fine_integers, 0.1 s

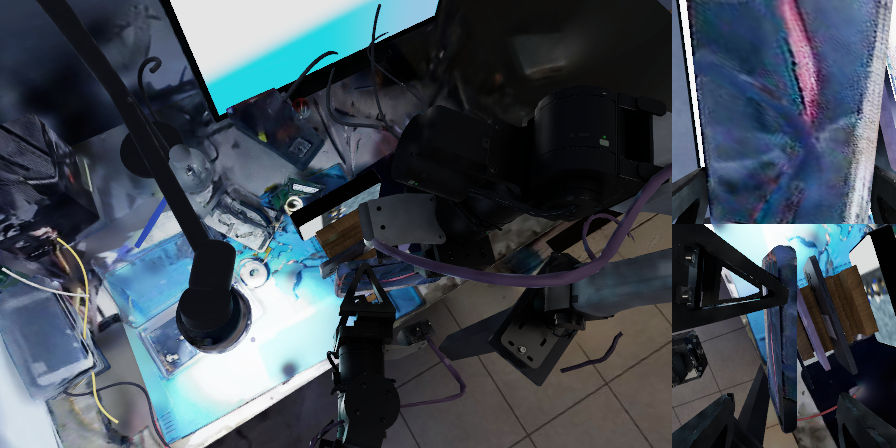R 216 -172 253, 21 22 -95, 77 -64 2, 51. L 245 -110 155, 63 -75 -20, -8 20 -98, 80. Camera 184 12 762, 23 -26 -94, -75 -66 0
21555,-17232,25316,-27098,-12803,-4414,5147,24455,-10975,15525,-6566,20228,-16108,7982

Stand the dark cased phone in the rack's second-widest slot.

22120,-16850,23840,-27273,-12733,-3857,5172,24559,-11822,18553,-6433,19195,-17454,3894
